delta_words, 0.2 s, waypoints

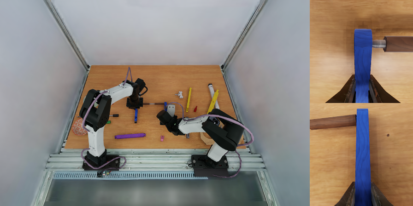R 75 834 392, -10 70 70, 99 14 1, 14. L -125 823 441, 0 100 1, 100 0 1, 14. Camera 858, 0 86 51, 100 0 0

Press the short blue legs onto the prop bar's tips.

R right 0 close 14 L right 3 up 2 tipaway 0 close 14
